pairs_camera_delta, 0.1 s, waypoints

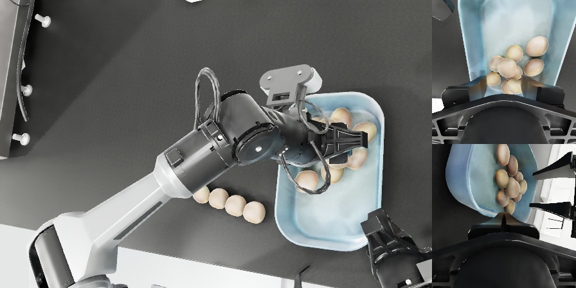R 222 103 564, -2 -59 81, -59 -65 -49, 0. L 166 7 620, 62 12 77, -78 5 62, 55. Camera 693, -52 -23 -83

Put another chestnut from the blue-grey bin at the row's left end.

R: position x=+4 y=+2 z=+10 rotation rx=-1.7 ry=+1.8 rz=+0.1 | L: position x=+14 y=+5 z=+21 rotation rx=-1.6 ry=-1.9 rz=+1.4 grip=-1
